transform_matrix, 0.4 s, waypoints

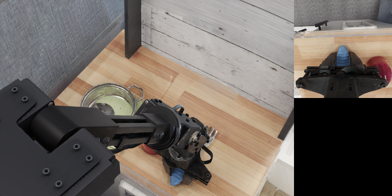R 233 -26 14, 8 -1 -100, 4 100 -1, 22. Camera -18 -132 612, 47 32 -82, 56 -83 0
matrix: -0.996 0.037 0.076 0.233 0.037 0.999 -0.011 -0.026 -0.076 -0.008 -0.997 0.014; gripper: 0.022

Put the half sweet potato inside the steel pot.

matrix: -0.996 0.036 0.077 0.234 0.036 0.999 -0.011 -0.026 -0.077 -0.008 -0.997 0.016; gripper: 0.051
